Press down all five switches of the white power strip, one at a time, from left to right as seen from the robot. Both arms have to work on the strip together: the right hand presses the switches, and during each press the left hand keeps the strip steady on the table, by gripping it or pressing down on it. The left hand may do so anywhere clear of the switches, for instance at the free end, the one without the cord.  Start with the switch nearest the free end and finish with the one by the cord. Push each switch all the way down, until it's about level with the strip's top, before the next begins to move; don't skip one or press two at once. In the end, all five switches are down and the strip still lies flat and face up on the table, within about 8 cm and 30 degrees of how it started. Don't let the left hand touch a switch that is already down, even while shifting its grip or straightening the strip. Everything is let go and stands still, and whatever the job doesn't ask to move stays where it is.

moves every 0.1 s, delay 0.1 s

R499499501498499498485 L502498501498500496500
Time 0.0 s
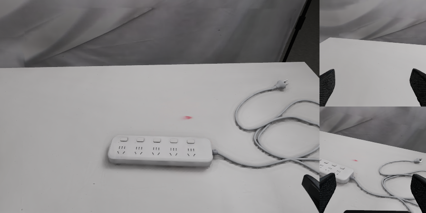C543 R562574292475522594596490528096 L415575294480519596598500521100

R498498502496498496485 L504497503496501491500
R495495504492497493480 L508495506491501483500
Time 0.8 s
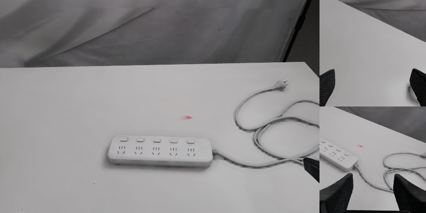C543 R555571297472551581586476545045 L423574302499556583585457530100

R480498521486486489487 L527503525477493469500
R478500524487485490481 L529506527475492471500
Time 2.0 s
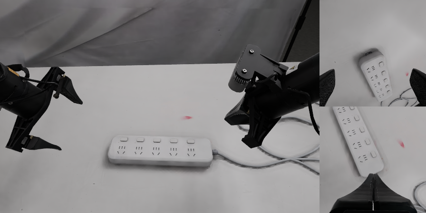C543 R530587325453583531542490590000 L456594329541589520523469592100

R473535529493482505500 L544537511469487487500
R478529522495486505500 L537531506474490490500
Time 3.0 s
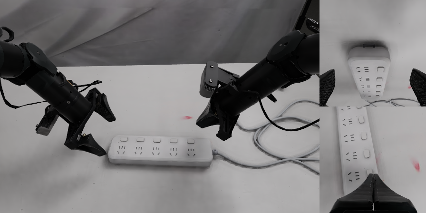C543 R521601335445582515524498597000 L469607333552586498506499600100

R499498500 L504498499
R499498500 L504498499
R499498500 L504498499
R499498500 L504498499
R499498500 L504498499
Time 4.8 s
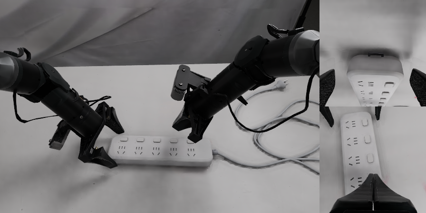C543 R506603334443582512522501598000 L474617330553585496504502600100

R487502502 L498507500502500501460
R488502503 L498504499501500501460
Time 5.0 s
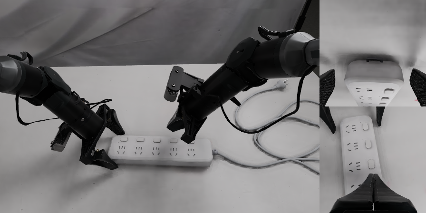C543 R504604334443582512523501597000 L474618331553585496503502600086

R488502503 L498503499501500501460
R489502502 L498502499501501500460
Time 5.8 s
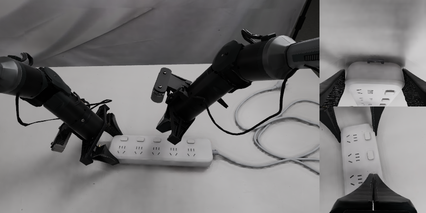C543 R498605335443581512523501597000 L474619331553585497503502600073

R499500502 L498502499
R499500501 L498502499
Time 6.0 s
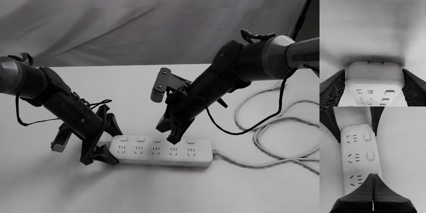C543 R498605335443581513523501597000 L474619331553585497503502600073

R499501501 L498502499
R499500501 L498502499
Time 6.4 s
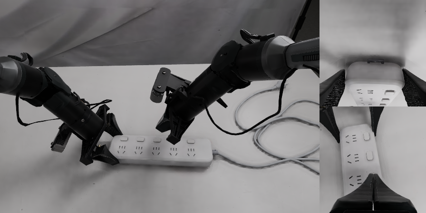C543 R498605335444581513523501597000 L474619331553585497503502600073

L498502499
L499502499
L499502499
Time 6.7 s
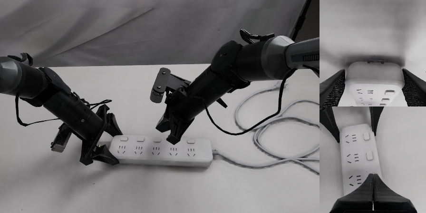C543 R498605335444582513523500597000 L474619331553585497503502600073

L499502499
L499502498
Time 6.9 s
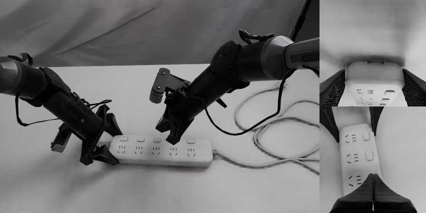C543 R498605335444582514523500597000 L474619331553585497503502600073

L499502498
L499502498
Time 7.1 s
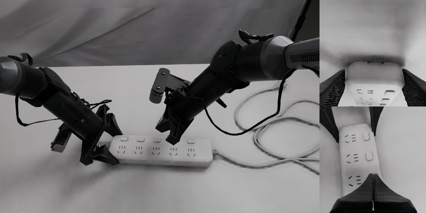C543 R498605335444582514523500597000 L474619331553585497503501600073

R485504501 L500501499
R471508501 L500500500
R471508501
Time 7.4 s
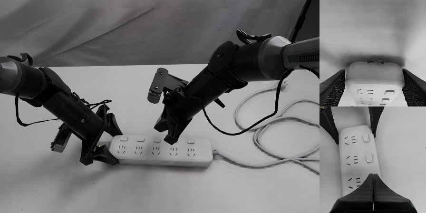C543 R494605335444582514523499597000 L474619331553585497503501600073

R469510501
R466511502
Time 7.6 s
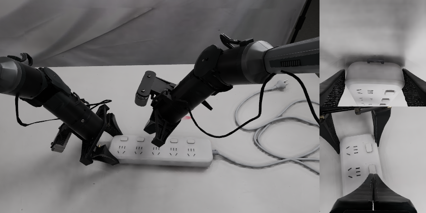C543 R487607335444582514523499597000 L474619331553585497503501600073

R473509503
R470510501
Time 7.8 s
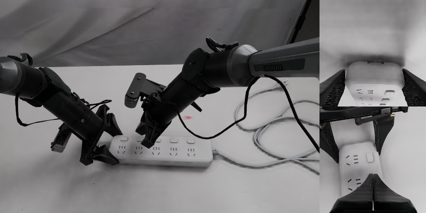C543 R483608335444582514523499597000 L474619331553585497503501600073

R466511502
R472510503
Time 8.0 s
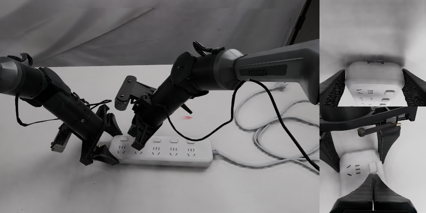C543 R478610336444582514523499597000 L474619331553585497503501600073

R484514501
R496518501
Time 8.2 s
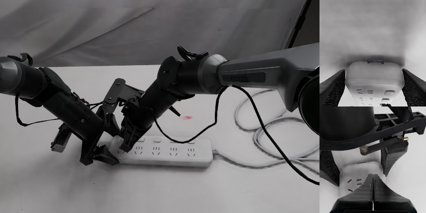C543 R473613335444582514523499597000 L474619331553585497503501600073

R502523500
R505527497
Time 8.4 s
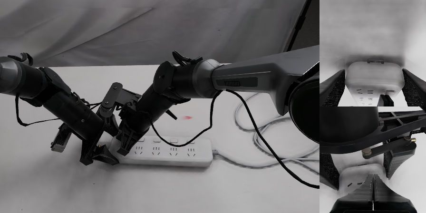C543 R473615335444581515523498597000 L474619331553585497503502600073

R506522496
R506519495
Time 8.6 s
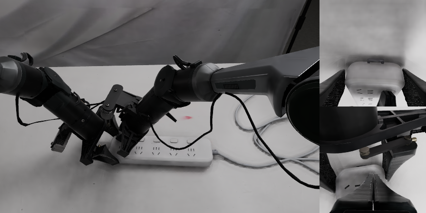C543 R472615336442580516523497597000 L474619331553585497503502600073

R507504496497500497500
R507492497496500497500
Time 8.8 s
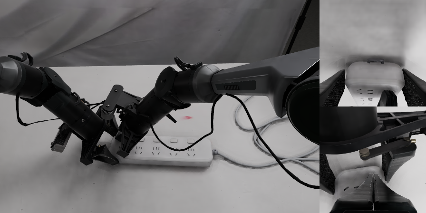C543 R473615336443580516524497597000 L474619331553585497503502600073

R506483498496500497500
R505484498497500498500
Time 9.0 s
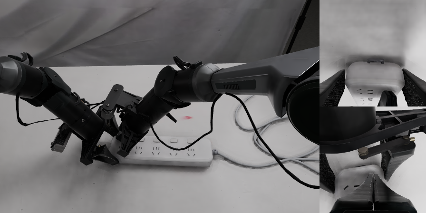C543 R473614335445582514523499597000 L474619331553585497503502600073

R512486500
R518490500
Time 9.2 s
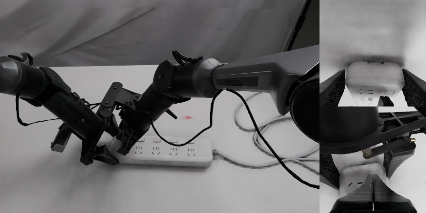C543 R474611335445582514524499597000 L474619331553585497503502600073

R522494500
R520497499
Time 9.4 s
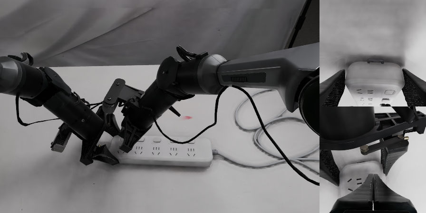C543 R478611335445582514524499597000 L474619331553585497503502600073

R516497498
R514497498
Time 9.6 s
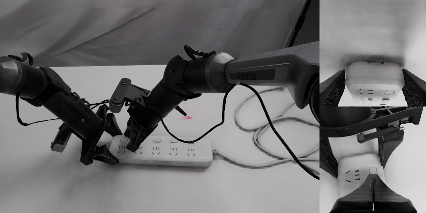C543 R479611335445582514524499597000 L474619331553585497504502600073

R513496497
R512496498
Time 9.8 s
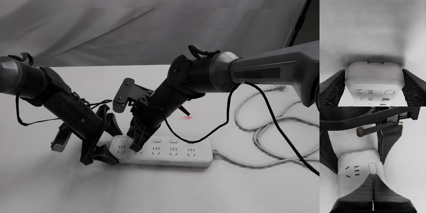C543 R481611335445582514523499597000 L474619331553585497504501600073

R512496498
R511497498
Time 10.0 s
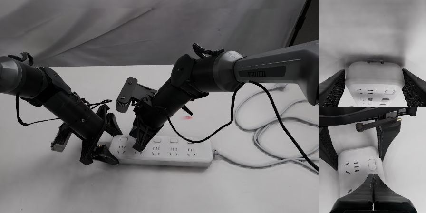C543 R483610335445582514523499597000 L474619331553585497504501600073

R508497498
R505497498
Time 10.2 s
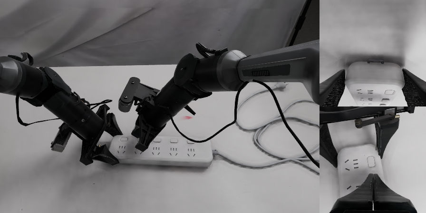C543 R483610335445582514523499597000 L474619331553585497504501600073

R504497498
R504497498
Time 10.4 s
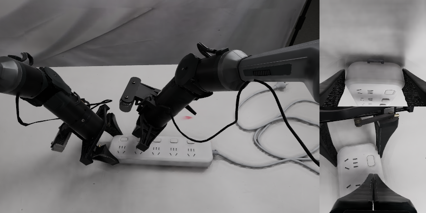C543 R484610336445582515523498597000 L474619331553585497504501600073

R503498498
R503498498
R504498498
R504498498
R503498498
R503498498
R504498498
R504498498
R504498498
R504508498
R504519499
R505526497
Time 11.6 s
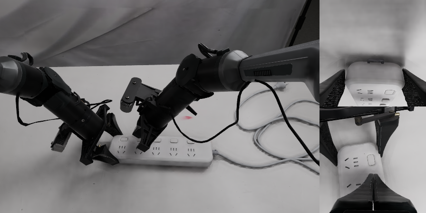C543 R484612335444582514523499597000 L474619331553585497504501600073

R507532497
R507525497
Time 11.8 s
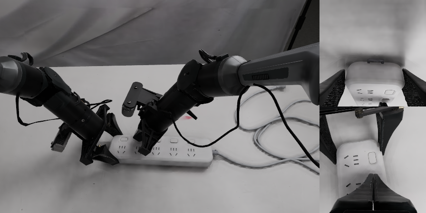C543 R484615335444581514523499597000 L474619331553585497504501600073

R506517498
R506498500
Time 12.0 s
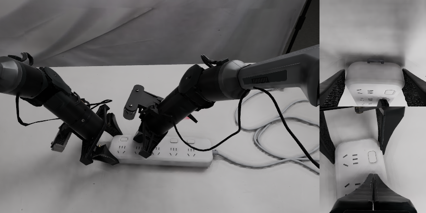C543 R484615335442580515523498597000 L474619331553585497504502600073

R506479501498501497500
R520483499498501497500
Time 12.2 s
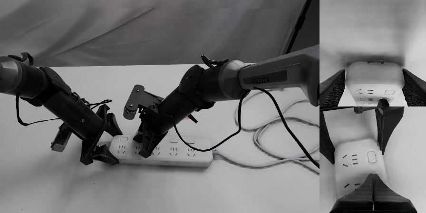C543 R485613335444582515524499597000 L474619331553585497504502600073

R533489498
R539497498
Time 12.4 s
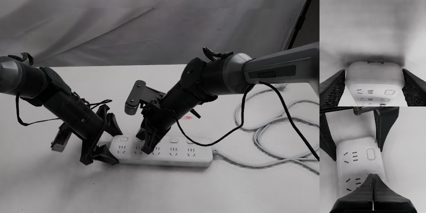C543 R489610335445582515524498597000 L474619331553585497504502600073

R528510497
R512515496
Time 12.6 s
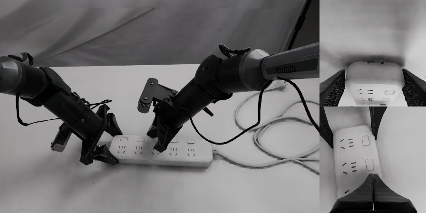C543 R495612336445582515524498597000 L474619331553585497504502600073

R505520495
R504527493
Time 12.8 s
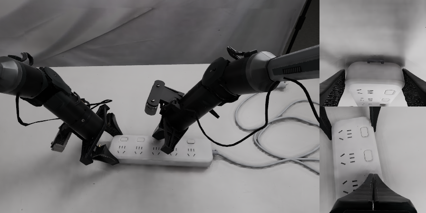C543 R496614335444582515524498597000 L474619331553585497504502600073

R504523494
R503516495
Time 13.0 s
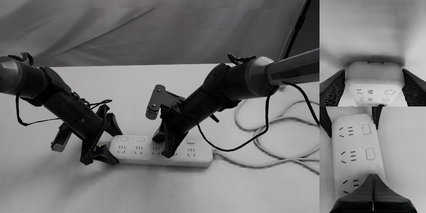C543 R495615335443580516524497597000 L474619331553585497504502600073

R504498497497500498500
R504479499497500498500
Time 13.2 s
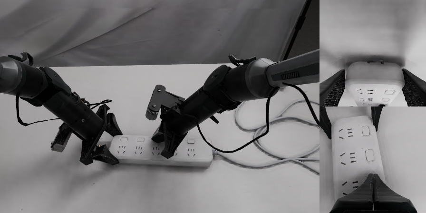C543 R495615335443580516524498597000 L474619331553585497504502600073

R519483498497500498500
R532488497
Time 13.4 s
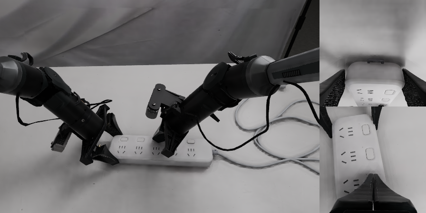C543 R497612334445582515524499597000 L474619331553585497504502600073

R536497497
R525509495
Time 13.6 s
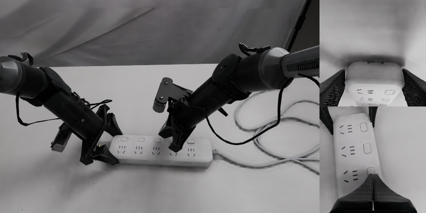C543 R505611335445582515525498597000 L474619331553585497504502600073

R510515495
R504521494
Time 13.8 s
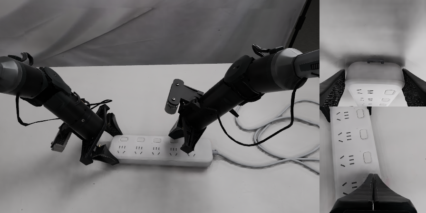C543 R506612335445582515524498597000 L474619331553585497504502600073

R504527493
R504523493
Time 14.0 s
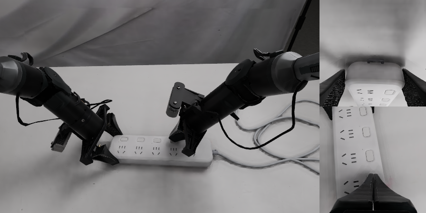C543 R506615334444581515523499597000 L474619331553585497504502600073

R503516495
R504497497
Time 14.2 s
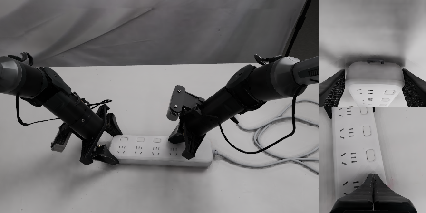C543 R505615334442580516523498597000 L474619331553585497504502600073

R504478499497500498500
R519482498498501498500
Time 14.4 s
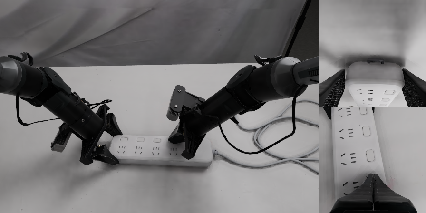C543 R506614334444581515524499597000 L474619331553585497504502600073

R532488497
R536498497
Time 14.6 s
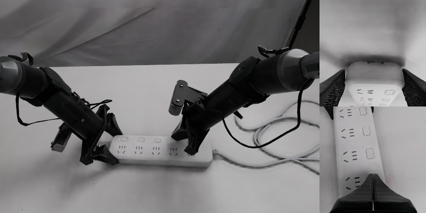C543 R510610335445582516525498597000 L474619331553585497504502600073

R525510495
R510515495
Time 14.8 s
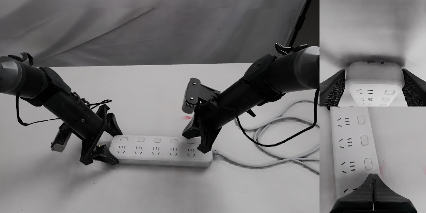C543 R516611335445582516525498597000 L474619331553585497504502600073

R503521493
R503528491
